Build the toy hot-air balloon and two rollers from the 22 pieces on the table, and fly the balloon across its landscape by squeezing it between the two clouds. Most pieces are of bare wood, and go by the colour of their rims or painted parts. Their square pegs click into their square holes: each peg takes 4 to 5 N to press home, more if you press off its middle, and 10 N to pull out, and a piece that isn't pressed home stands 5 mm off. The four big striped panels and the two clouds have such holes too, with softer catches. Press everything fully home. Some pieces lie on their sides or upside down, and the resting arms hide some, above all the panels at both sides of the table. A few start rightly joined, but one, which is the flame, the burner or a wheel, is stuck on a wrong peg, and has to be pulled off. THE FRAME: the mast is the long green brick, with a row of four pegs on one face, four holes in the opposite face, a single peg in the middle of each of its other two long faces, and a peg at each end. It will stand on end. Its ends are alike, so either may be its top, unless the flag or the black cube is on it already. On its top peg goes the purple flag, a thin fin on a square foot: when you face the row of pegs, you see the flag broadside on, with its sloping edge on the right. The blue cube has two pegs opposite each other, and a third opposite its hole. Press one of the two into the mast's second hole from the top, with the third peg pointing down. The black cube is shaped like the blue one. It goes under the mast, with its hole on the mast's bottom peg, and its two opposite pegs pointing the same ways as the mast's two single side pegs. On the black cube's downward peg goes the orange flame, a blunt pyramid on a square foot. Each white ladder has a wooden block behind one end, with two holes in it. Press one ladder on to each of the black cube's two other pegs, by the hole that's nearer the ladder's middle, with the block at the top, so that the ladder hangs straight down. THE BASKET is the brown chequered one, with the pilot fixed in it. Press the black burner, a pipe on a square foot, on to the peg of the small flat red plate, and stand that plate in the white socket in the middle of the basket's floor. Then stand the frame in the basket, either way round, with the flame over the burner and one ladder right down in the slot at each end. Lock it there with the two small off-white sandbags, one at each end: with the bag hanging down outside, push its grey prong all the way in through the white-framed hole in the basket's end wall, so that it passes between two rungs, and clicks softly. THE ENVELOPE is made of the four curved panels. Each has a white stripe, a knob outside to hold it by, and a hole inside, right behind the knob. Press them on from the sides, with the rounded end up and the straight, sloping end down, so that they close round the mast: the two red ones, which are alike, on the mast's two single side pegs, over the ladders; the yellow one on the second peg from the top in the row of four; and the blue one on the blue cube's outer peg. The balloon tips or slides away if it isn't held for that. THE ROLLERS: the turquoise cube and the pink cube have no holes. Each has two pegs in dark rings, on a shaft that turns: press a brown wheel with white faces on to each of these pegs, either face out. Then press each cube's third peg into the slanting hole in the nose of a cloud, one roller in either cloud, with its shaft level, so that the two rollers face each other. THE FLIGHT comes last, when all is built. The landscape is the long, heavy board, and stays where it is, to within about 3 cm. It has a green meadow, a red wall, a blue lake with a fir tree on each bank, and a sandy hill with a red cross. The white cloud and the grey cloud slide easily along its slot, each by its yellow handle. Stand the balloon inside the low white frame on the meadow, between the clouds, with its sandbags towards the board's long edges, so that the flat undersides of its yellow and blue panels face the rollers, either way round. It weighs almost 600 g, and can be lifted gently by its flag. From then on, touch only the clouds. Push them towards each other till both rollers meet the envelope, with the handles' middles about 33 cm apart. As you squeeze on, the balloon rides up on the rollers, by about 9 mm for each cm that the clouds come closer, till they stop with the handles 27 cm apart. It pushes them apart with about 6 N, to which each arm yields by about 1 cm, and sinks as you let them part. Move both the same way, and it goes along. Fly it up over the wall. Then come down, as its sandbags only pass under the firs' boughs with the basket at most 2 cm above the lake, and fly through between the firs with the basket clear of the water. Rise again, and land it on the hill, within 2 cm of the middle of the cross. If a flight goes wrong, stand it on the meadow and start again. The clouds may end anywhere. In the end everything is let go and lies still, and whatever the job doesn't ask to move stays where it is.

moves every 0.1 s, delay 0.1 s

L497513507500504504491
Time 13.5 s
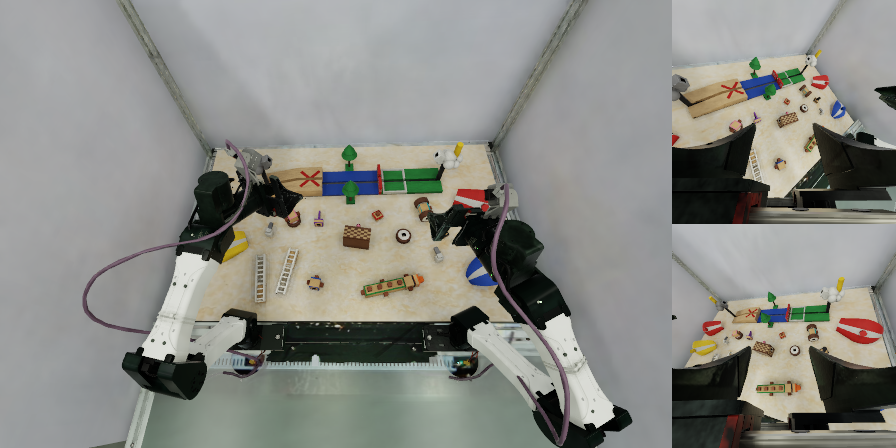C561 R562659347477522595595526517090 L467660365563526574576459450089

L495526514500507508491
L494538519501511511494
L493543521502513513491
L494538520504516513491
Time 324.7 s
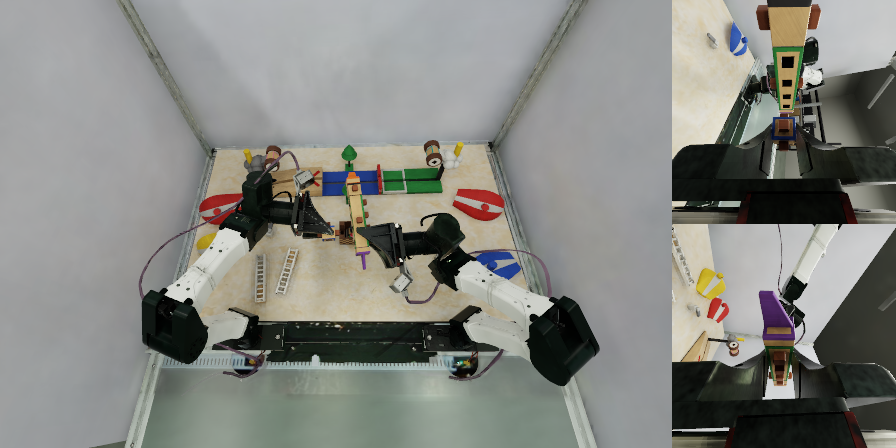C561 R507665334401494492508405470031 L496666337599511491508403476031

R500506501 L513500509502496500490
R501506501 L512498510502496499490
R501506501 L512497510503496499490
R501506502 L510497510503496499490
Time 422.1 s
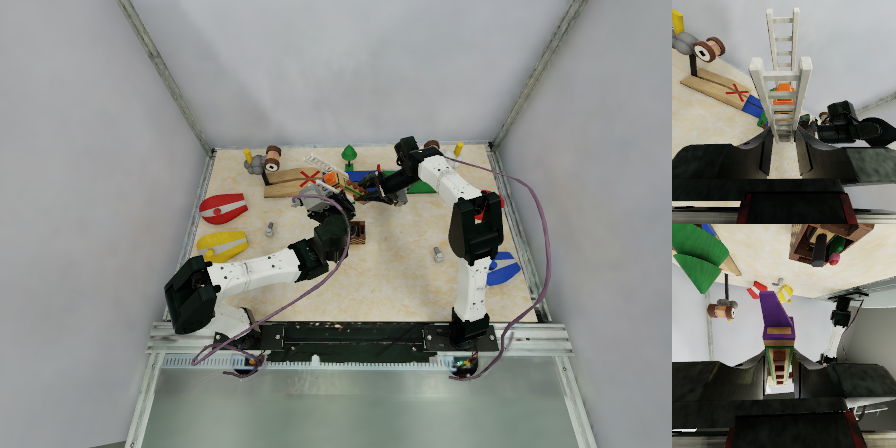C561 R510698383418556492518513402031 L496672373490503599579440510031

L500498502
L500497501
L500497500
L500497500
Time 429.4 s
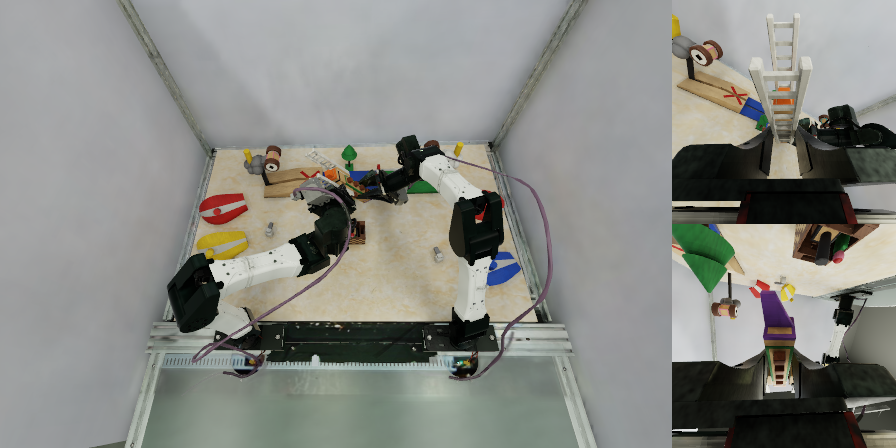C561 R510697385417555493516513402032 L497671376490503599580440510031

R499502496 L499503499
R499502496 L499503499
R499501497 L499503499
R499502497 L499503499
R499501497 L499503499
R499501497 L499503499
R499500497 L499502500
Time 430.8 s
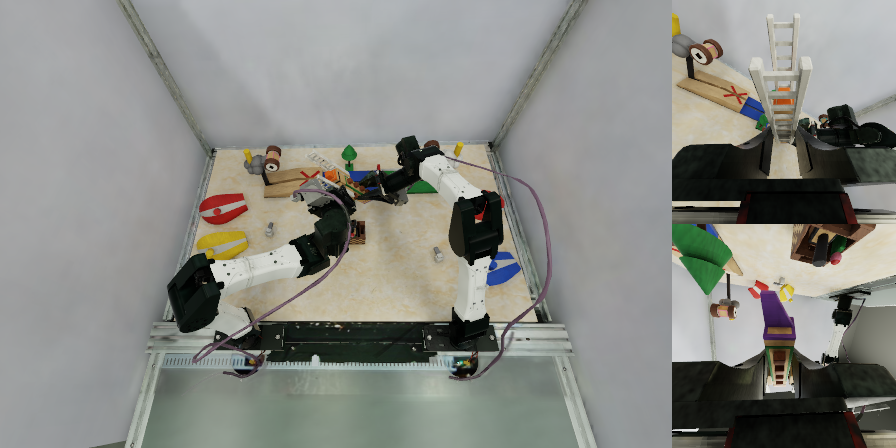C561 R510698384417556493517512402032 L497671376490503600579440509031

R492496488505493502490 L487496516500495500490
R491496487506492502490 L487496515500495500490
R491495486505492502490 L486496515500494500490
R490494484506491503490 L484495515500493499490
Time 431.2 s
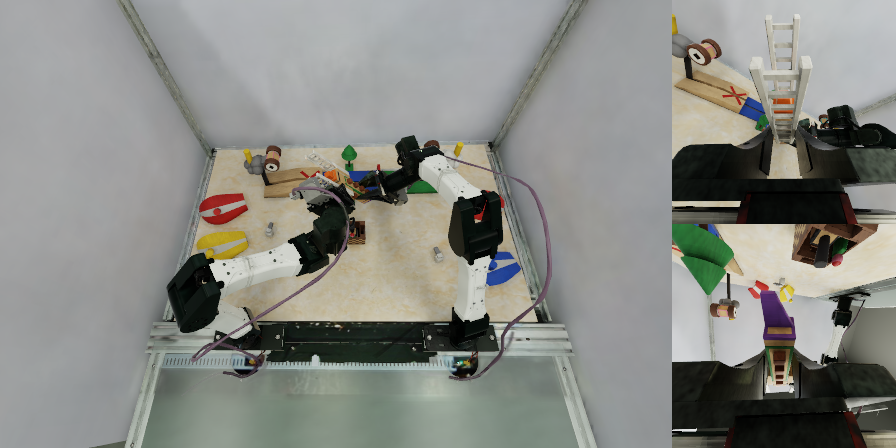C561 R510698385417556493517513402032 L496672377491503600579440509031

R490493483507491503490 L482494515501492499490
R489493481507490503490 L481493516501492499490
R489492480508489503490 L479491517501491499490
R488492479508489503490 L479491517501490499490
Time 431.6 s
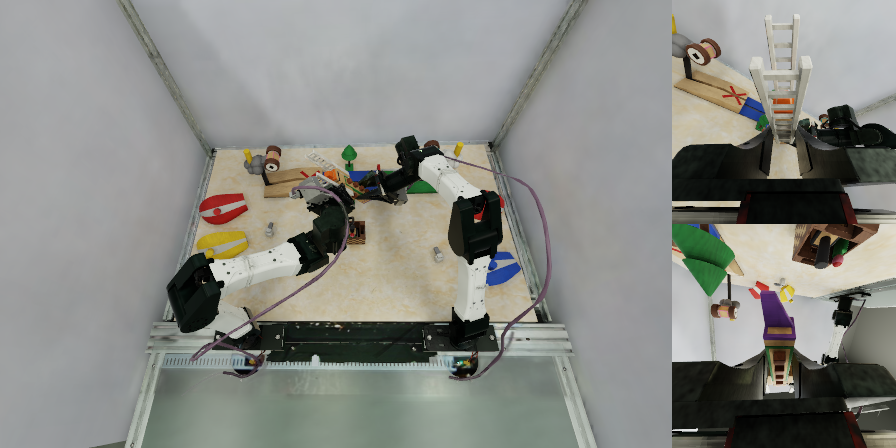C561 R510698385417556493517513402031 L496672378492503600579440509031

R488492477509488504490 L478490518501490499490
R487491476509487504490 L477490519501489499490
R487491475510486504490 L477489520501488499490
R487491475509486504490 L477490519501488499490
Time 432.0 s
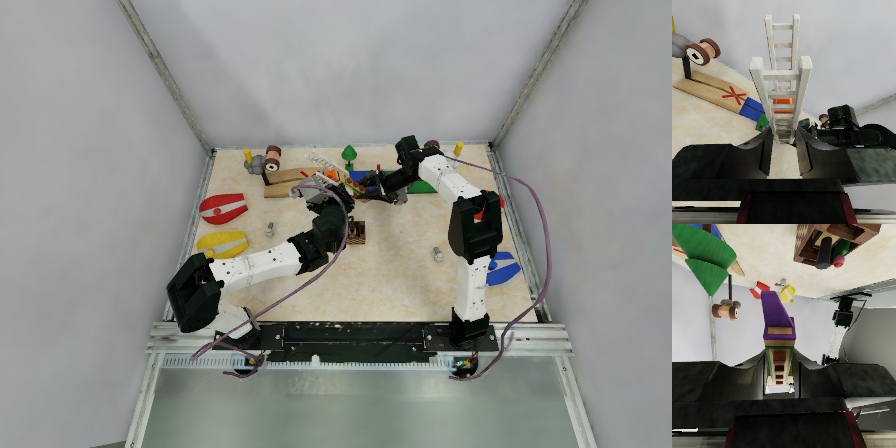C561 R510698385417556494516513402032 L496672378492504600579440508031

R487491474509486504490 L476490519501489499490
R490492479507489503490 L482492514501491499490
R493493483506491503490 L486493510501492499490
R494494486504493502490 L490494506501494499490
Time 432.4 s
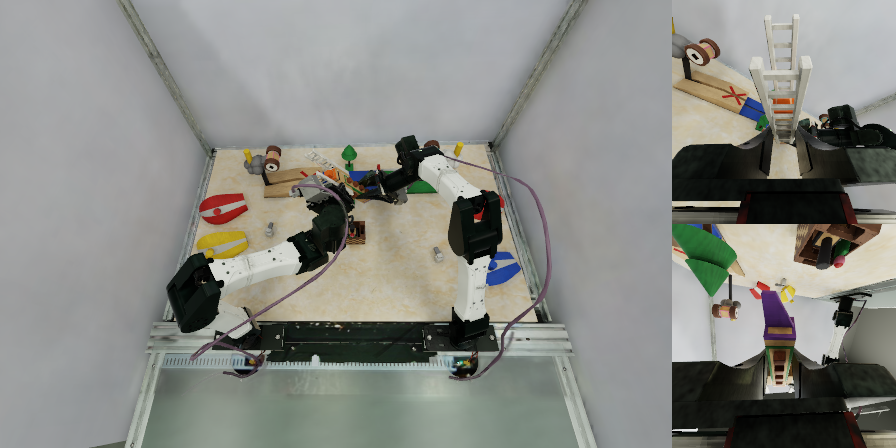C561 R510698385417556494516513402032 L496672378492504600580440508031

R496494488503495502490 L492495504501495499490
R496494488503495502490 L492495504501495499490
R497495490502496502490 L494496502501496500490
R498496492502497501490 L496496500500496500490
R499496493501498501490 L498497498500497500490
R500496495500499501490 L500497496500498500490
R501497497499500500490 L501498496
R501497497 L501498497
R500497498 L500498498
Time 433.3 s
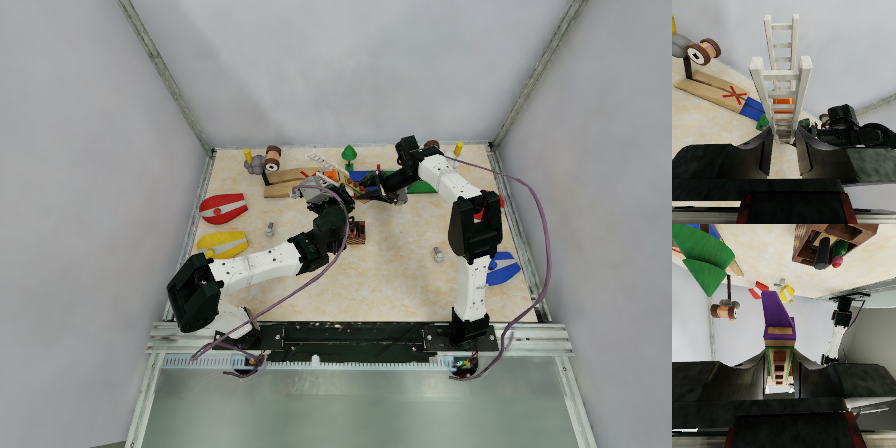C561 R510698385417556493517513402032 L496672378492504600580440509031

R500497498 L499498499
R500497498 L499498499
R500497498 L499497499
R500497499 L499497500
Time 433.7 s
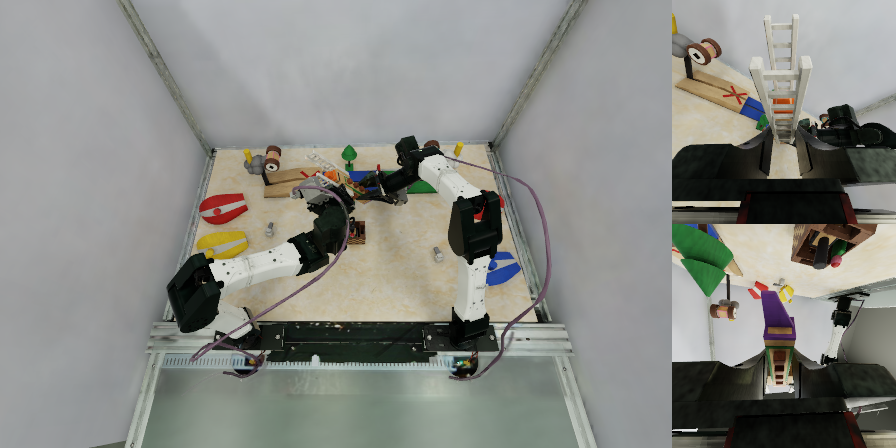C561 R510698384417556492518512402032 L496672377491504600580440509031

R500497499 L499497501
R501497500 L499498501
R501497500 L499498501
R501497500 L499497501
R500497500 L499497501
R500497500 L500497501
R500497500 L500497501
R497497495502498501490 L495495505500498499490
R494497491504495501490 L489493510501495499490
R492496488505493502490 L488494512501494499490
R491496486506492502490 L487494515501493499490
R491495485506491502490 L485496516501492498490
R490495484507490503490 L484497518501491498490
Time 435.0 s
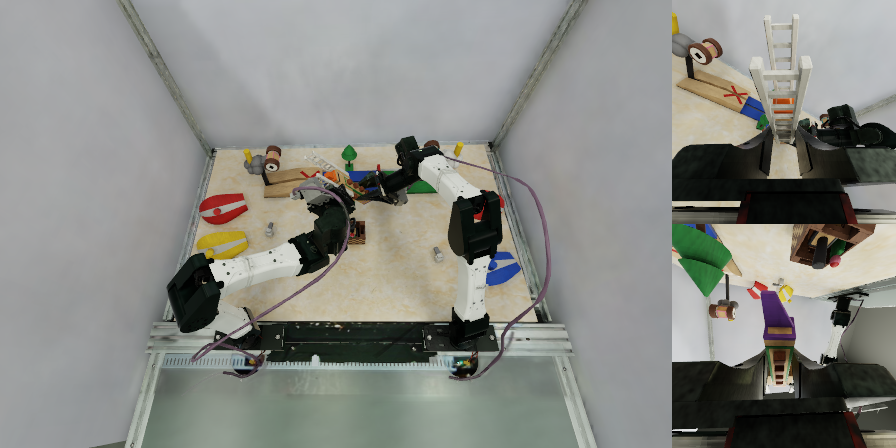C561 R510698384417556492518512402032 L496672377491504599580440510031

R489494483508490503490 L481497518501491498490
R488494481508489503490 L478497519501491498490
R488494479509488503490 L476494520501490498490
R487493478509487504490 L474492520502489498490
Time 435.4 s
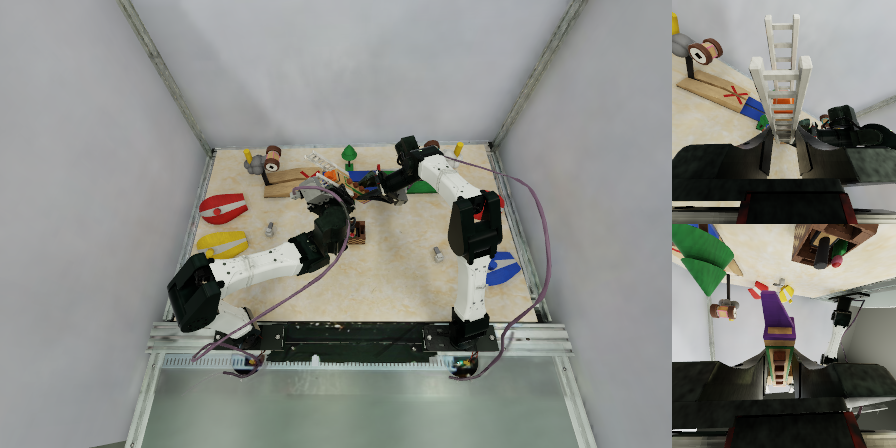C561 R510698385417556493517513402032 L496672377491504599579440510031

R487493476510486504490 L474491521502489498490
R486493474510485504490 L473490522502488498490
R485492473511484504490 L473490524502487498490
R485492472511484505490 L474490525502487498490
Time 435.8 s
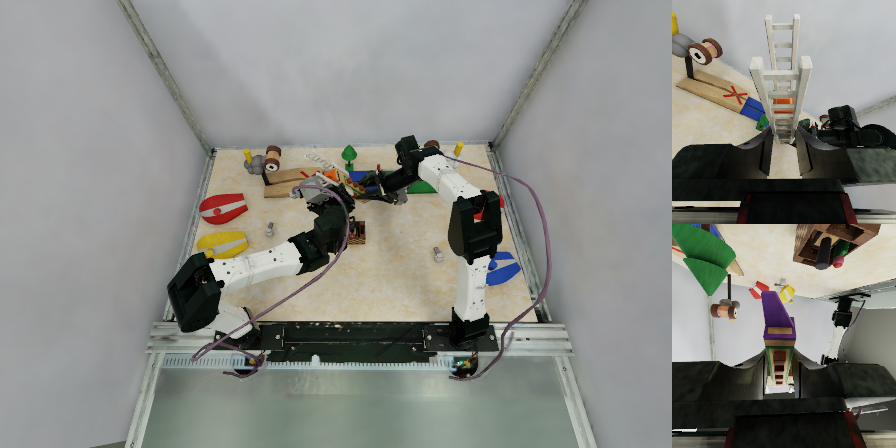C561 R510698385417556493517514402032 L496672378491504599579440510031

R485493471510484504490 L473491524502487498490
R485493470510484504490 L472493523502487498490
R489495474506487503490 L478495516502490498490
R492497479504490503490 L483496511502492498490
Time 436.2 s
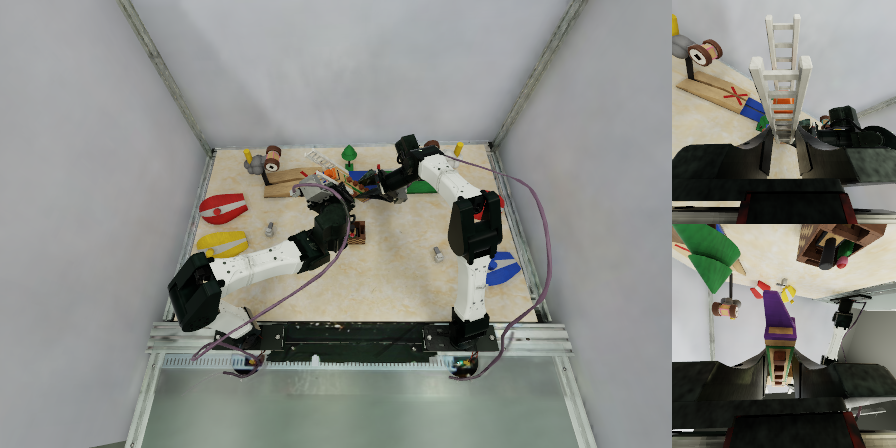C561 R510698386417556494517515403032 L496671378490504599579440510031

R494497482503492502490 L487498508501494498490
R496498485502493502490 L490499505501495499490
R496498485502493501490 L490499505501495499490
R497499487501495501490 L492499503501496499490
R498499489500496501490 L494500501501497499490
R499500491499497501490 L496500499
R500500493498498500490 L498501498501499499490
R501501495498499500490 L500502496
R501501497498500500490 L501502497500500499490
R501501498 L500502498
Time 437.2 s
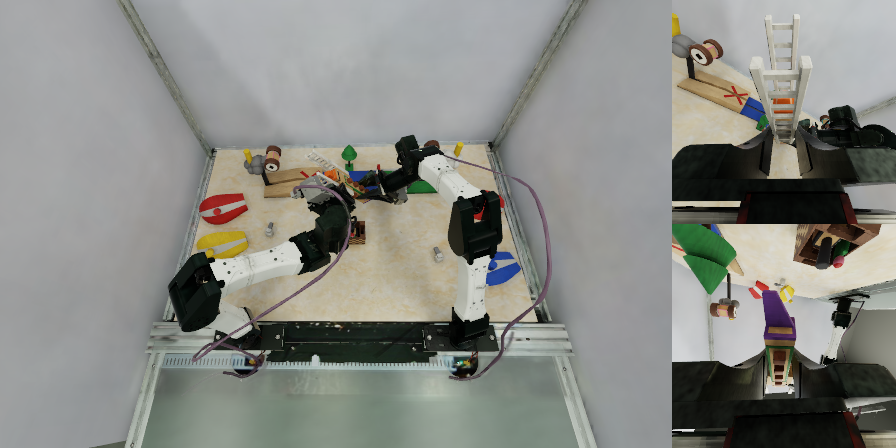C561 R510698385418556493518513403032 L496671377490504599579440511031

hold
hold
hold
hold
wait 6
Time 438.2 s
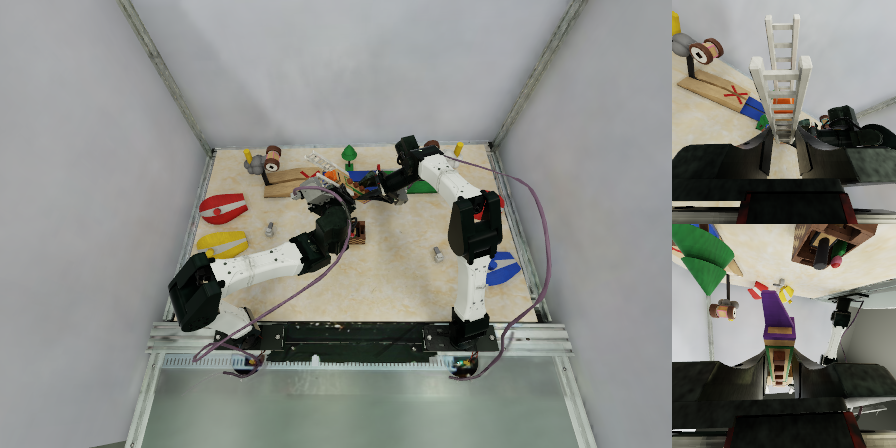C561 R510698385418556493518513403032 L496672377490504599579440511031

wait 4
R496498494502497501490 L494496505500498500490
R493496489504494502490 L488492510501495500490
R492496486506492502490 L487492514501493500490
R490494484507490503490 L486493518501492499490
R489494482508490503490 L483495519501491499490
R489493481508489503490 L481497520501490499490
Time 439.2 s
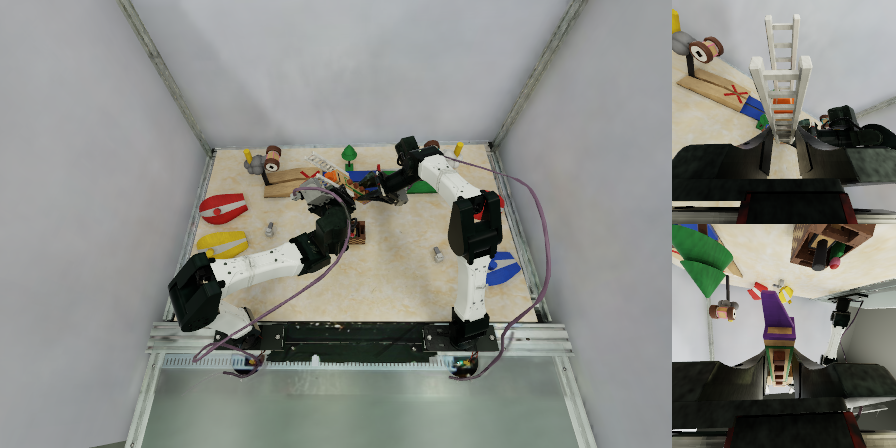C561 R510699384418556492518513402032 L496672377490504599579439511031

R488493480509488504490 L477497521502490499490
R487492478510487504490 L474496521502489499490
R486492477510486504490 L471493522502488499490
R486491474511485504490 L469490522502488499490
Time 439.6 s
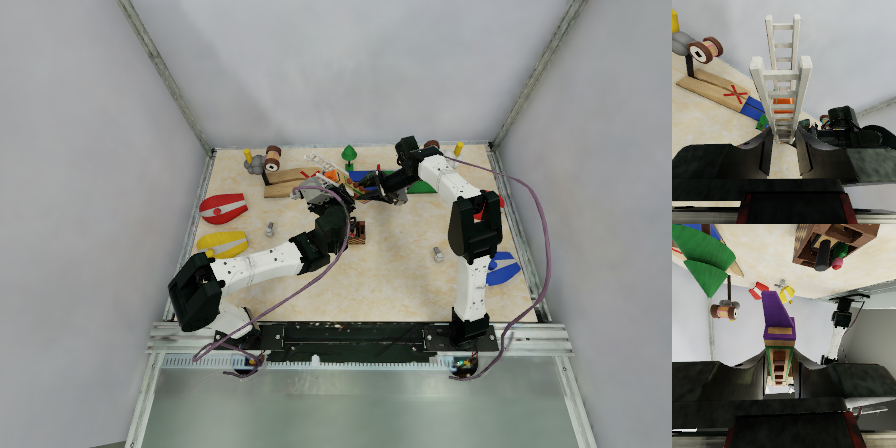C561 R510699385418556493517514402032 L496672378490504599579439511031

R485491472511483504490 L469488523502487499490
R485491470512482504490 L469486524502486499490
R484490468512482505490 L470487525502485499490
R483490466512481505490 L471488527502484498490
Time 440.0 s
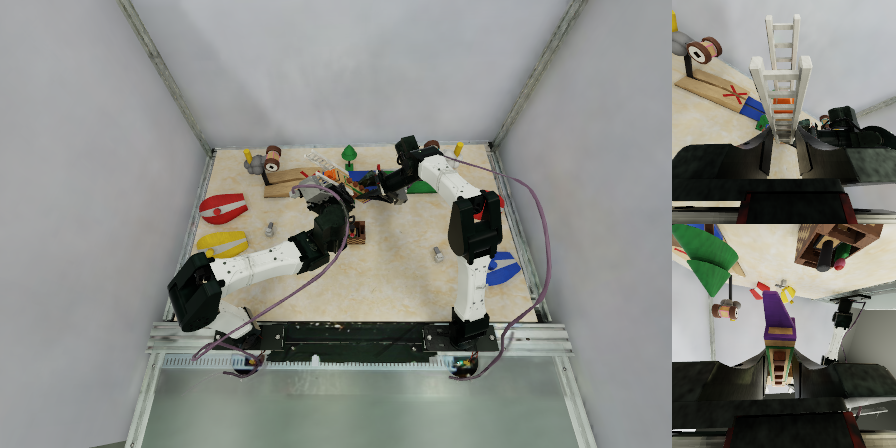C561 R510699386417556494517514402032 L496672378491505599579439510031

R483490466512481505490 L469489526502484498490
R483490466512481505490 L467490525503484498490
R488492472509485503490 L474493518502487498490
R491494477506488503490 L481494512502490499490
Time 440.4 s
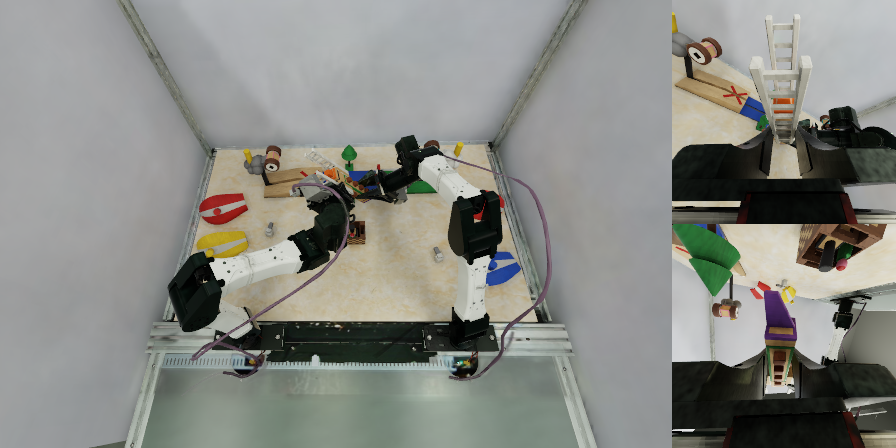C561 R510699386417556495517515403032 L496672379491505599579440510031

R493495481505490502490 L485495508502491499490
R495496484503492501490 L488497506502493499490
R495496484503492501490 L489497505502493499490
R496496486502493501490 L491497503501494499490
R497497488501495501490 L493498502501495499490
R498497491501496500490 L495498500501496500490
R499498493500497500490 L497498499501497500490
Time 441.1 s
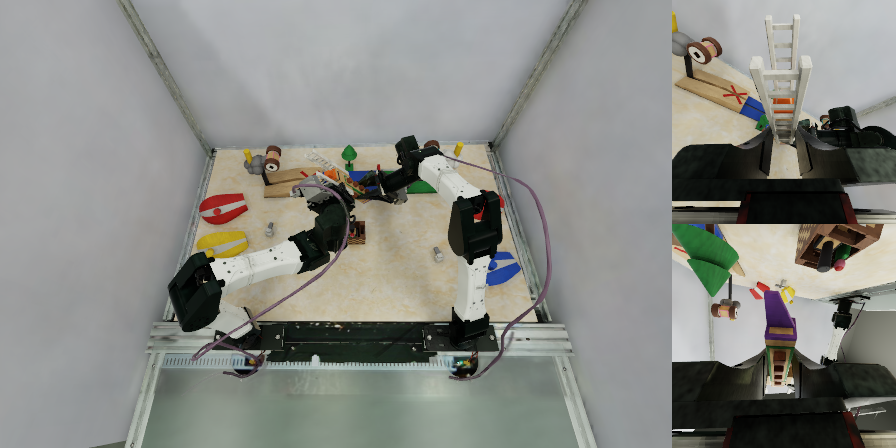C561 R510699385418556494517515403032 L496672378490505599579440510031

R500498495499498500490 L499499497
R501498497498500500490 L500499496501498500490
R501498498 L500499497
hold
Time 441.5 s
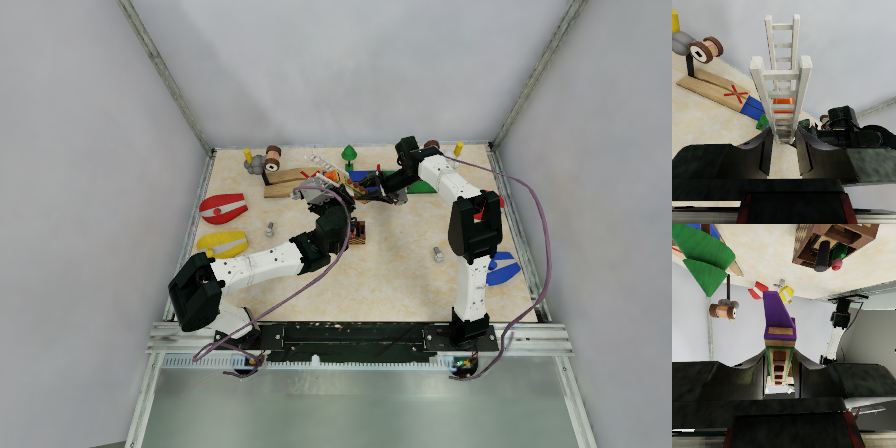C561 R510699385418556493518514403032 L496672377490504599579439511031

hold
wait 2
R500498502 L500499498
R499498504 L501499497
R499498506 L501499495
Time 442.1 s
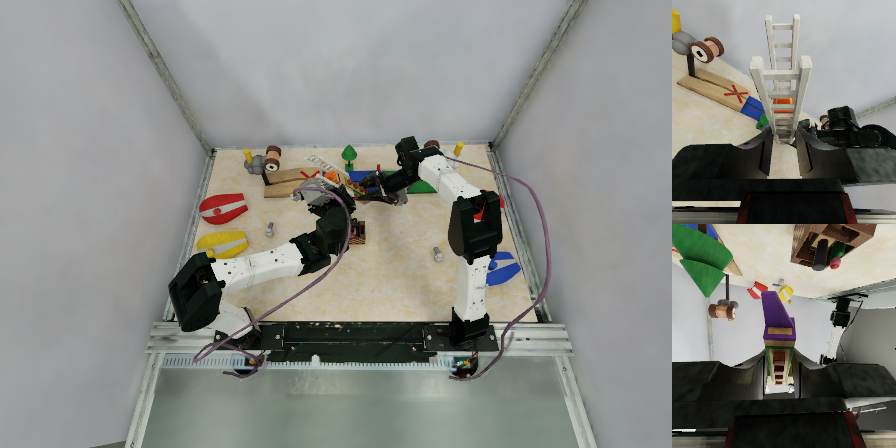C561 R510699384417556492518513403032 L496672377489504599579439511031

R498498509 L501499494
R498498510 L500500495500500501534
R497499510 L499500497500500501534
R498499509 L499500496499500501531
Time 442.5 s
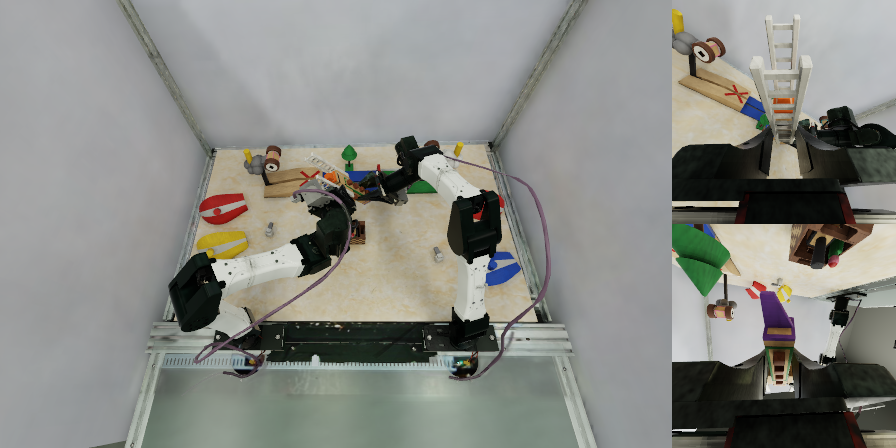C561 R510698384418556491519512403032 L496672376487504599578439513061

R498499509 L502499494
R498499509 L503499490
R498499509 L504499486
R498499508 L504500483
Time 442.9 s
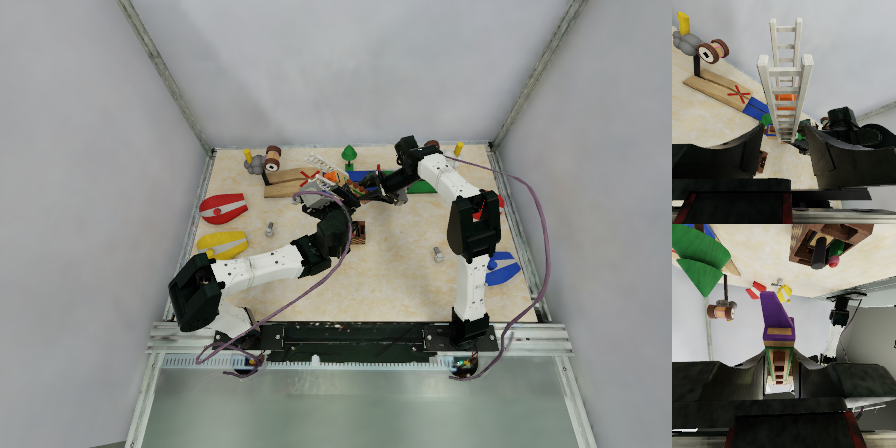C561 R510698384418556491519512403032 L496672374486503599578438513064

R498499508 L503501482
R498499508 L503502484
R498499508 L502503489499502502500
R498499508 L501504491499501502500
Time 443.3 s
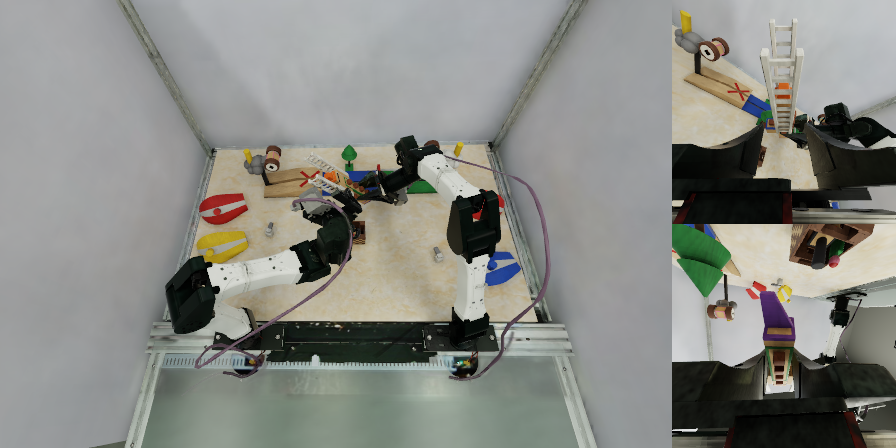C561 R510698384418556491519512403032 L496671370487503599577438512064

R498499508 L502504491498502503500
R499499507 L503502489
R499500506 L503501488
R500500504 L503501489
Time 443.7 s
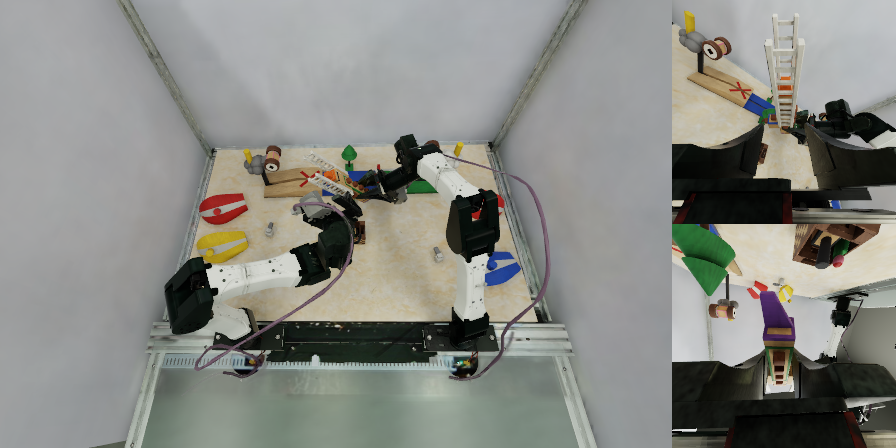C561 R510698386418556491519513403032 L496671367487503599578438512064

R500500503 L502502492
R500500502 L502504495
L502505497499502502500
L502504498499502502500
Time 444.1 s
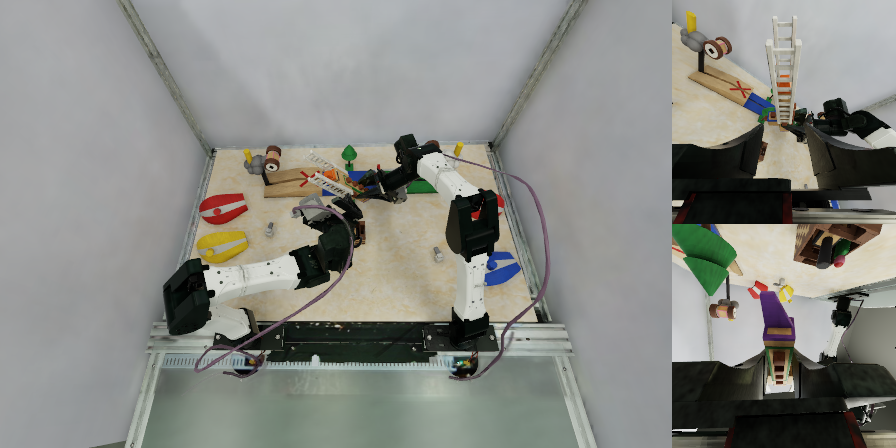C561 R510698386418556491519513403032 L496671366486503599577438513064

L502504498499502502500
L503502498
L503501498
L503501498
L504501498
L504501498
L504501498
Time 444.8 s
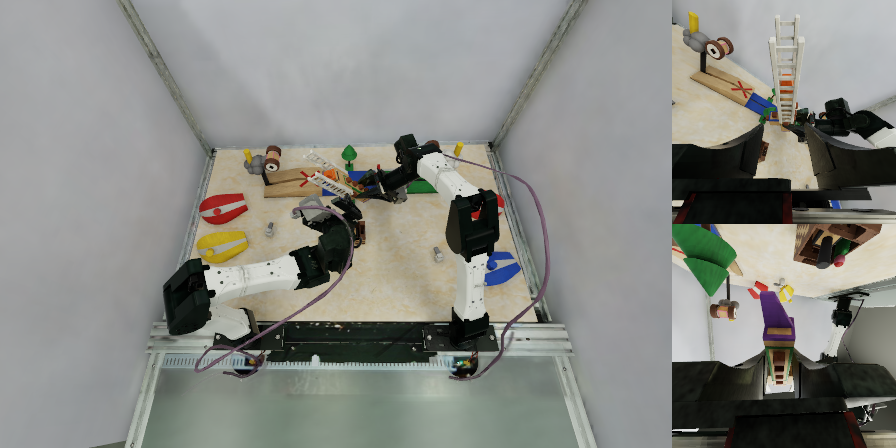C561 R510698386417556492518513403032 L496671366486503599578438513064

L504501498
L504501498
L503501498
L503501499
L502501499
L502501500
L494501491
L485501483
L477501475498503502500
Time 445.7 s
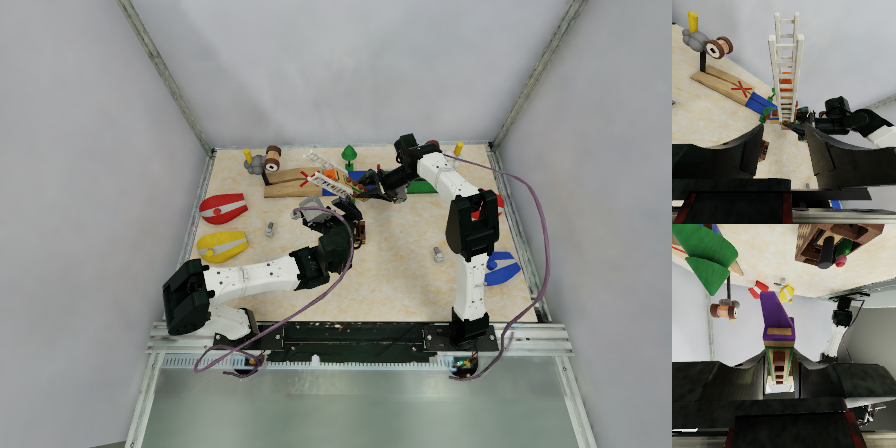C561 R510698386417556492518513403032 L495672364488504599579439512064

L472500473498504502500
L469505480496509506500
L468514486493514510500
L470521495492519514500
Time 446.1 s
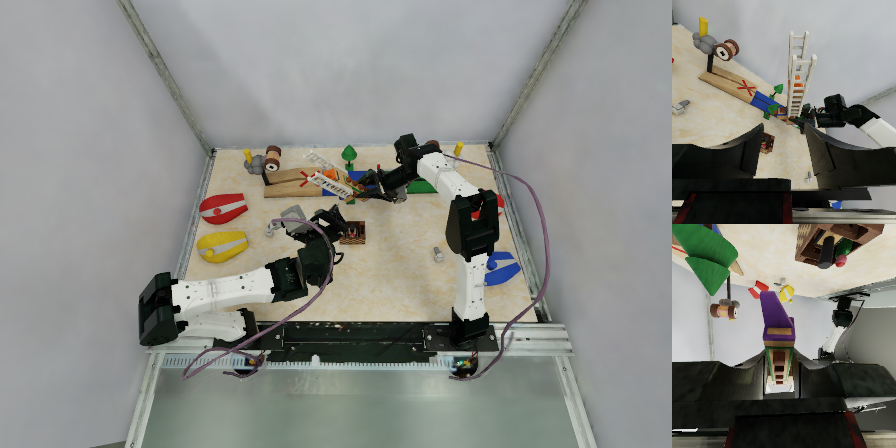C561 R510698386417556492518513403032 L485670356495505600579438507064

L473524501490523515500
L478531505490526517500
L484534506489529519500
L491539507489531519500
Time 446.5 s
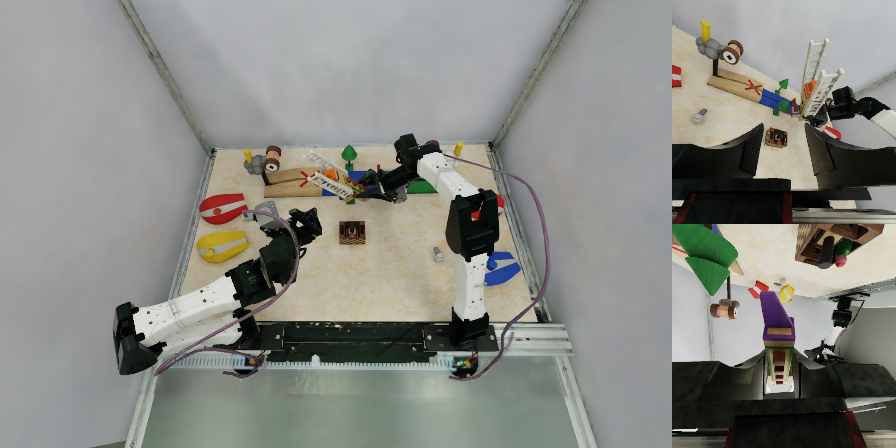C561 R510698386417556492518513403031 L472673358509511599583445499064

L497541508488533519500
L503543508488534518500
L507543508488535516500
R508495500503499499490 L511541509489536514500
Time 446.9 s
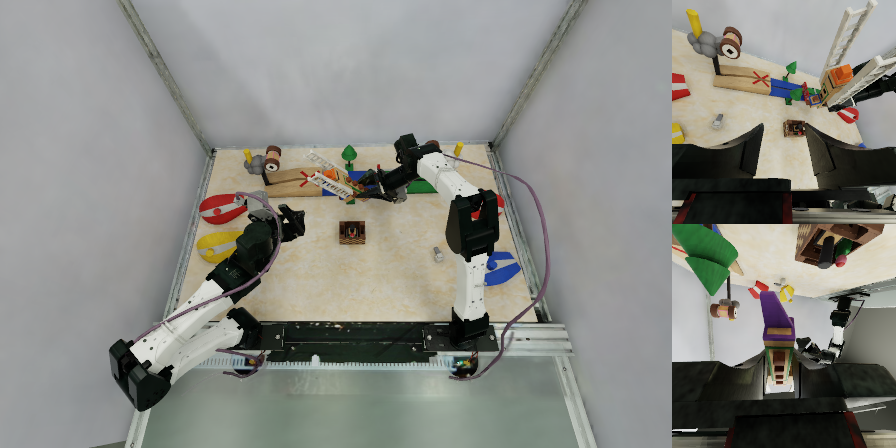C561 R510698386417556492518513403031 L465683363526524594589457487064

R517489500505498498490 L512539510490536512500
R517488498511495495490 L514539511491536512500
R515489496517493492490 L514533511493536510500
R510492493521491490490 L515525513495535509500
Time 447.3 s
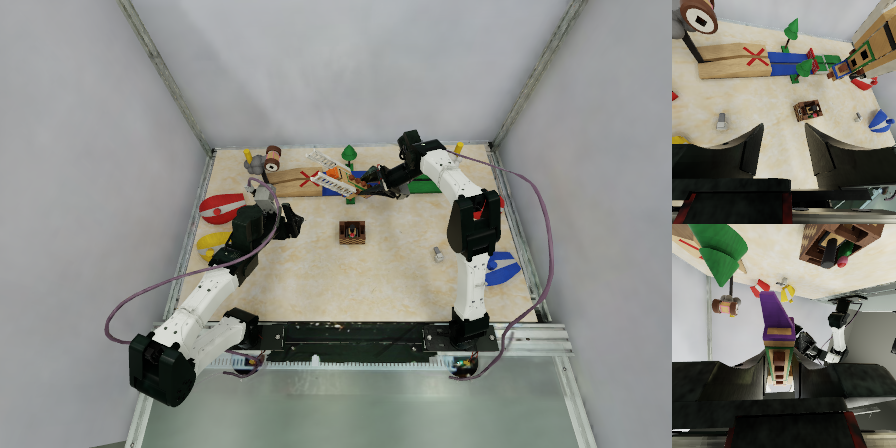C561 R513695388419558495521520404031 L464700368544544579589464471064

R506491490523489489490 L515516517498534507500
R503484490526489489490 L519511521499533507500
R501477489528488490490 L520512521499532506500
R499473489530488490490 L526512519498531507500
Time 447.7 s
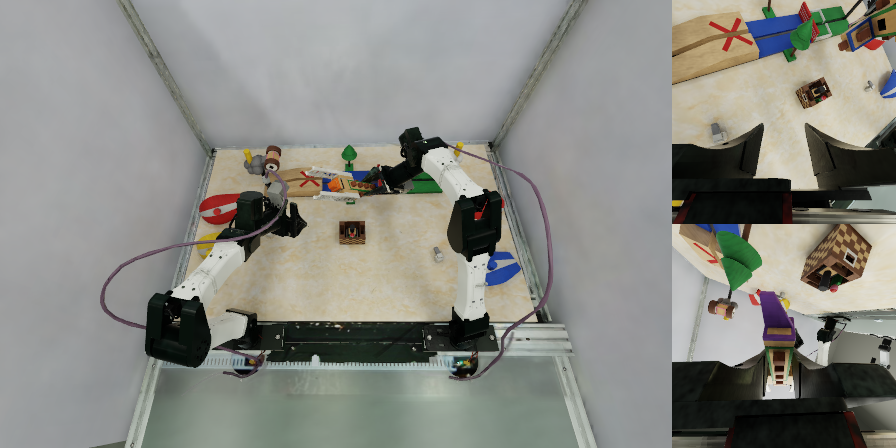C561 R515698388426567499532533411031 L467709372558555560581468451064

R500471490531488490490 L529511517497530507500
R500472493532489490490 L533510515497529507500
R500474495532489490490 L535511513496529507500
R500476496531489489490 L527507506497522504500
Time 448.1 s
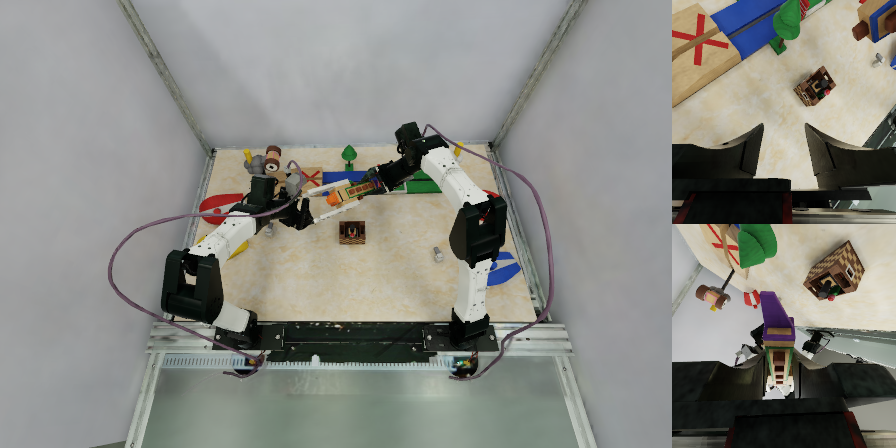C561 R514693386432573508545550426031 L475714378565563542570471435064

R501479495531490489490 L516503501498515501500
R501481496531490489490 L506499497499509499500
R502480496531491489490 L505494499500506497500
R502481496531492488490 L506492502501505496500
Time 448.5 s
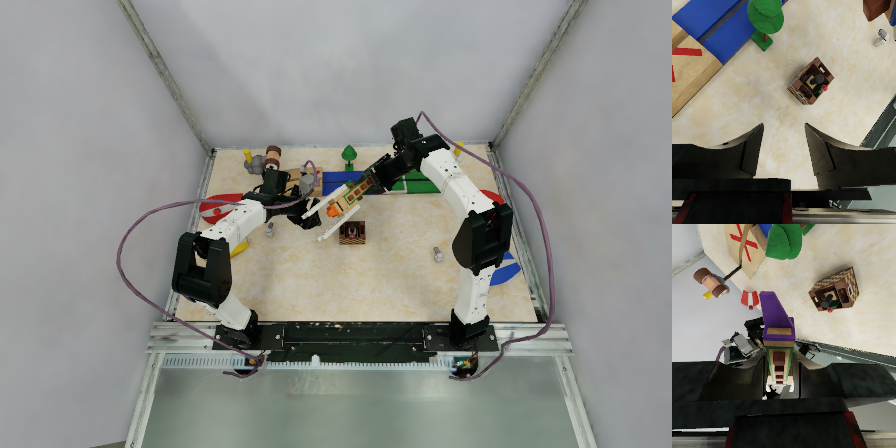C561 R513689385438576519557561445031 L478717377566567533564472429064

R502483497531492488490 L506492504502504496500
R502484498531493488490 L506491505502504496500
R502483500531493488490 L506491505502504496500
R503482502532494488490 L506491505502504496500
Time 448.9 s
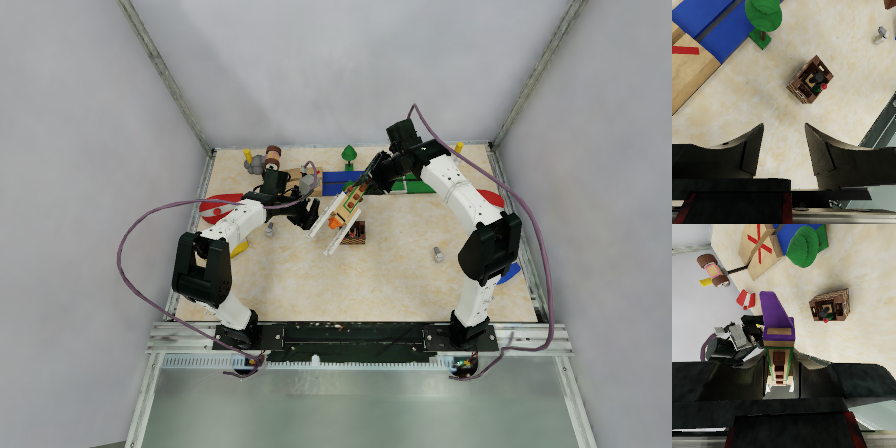C561 R512686384443576532568565465031 L478717377566567532564471429064

R503480503533495488490 L506491505502504496500
R503479503533496488490 L506492505502504496500
R503477504533497488490 L505493505502503497500
R502475505534498488490 L503497503501502498500
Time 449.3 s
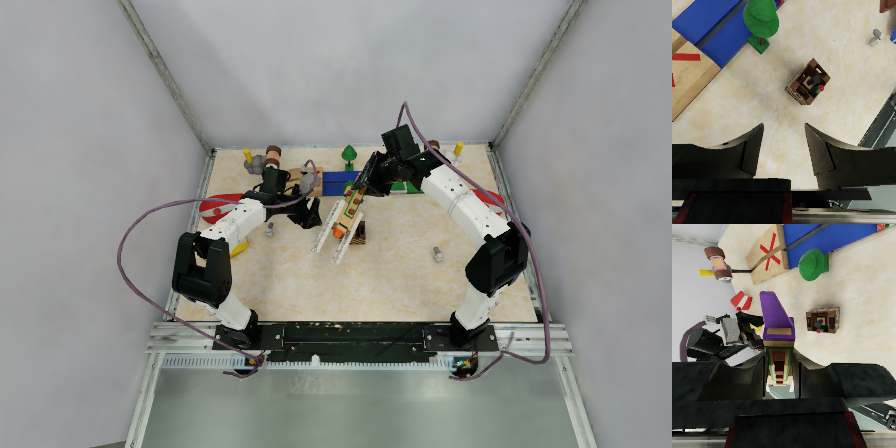C561 R511683382449573545577562486031 L479715378569565532562471427064

R503475506534499488490 L502500502
R503474507534500488490 L501500502
R504472508535501488490 L501500502
R504470509535502488490 L501500502
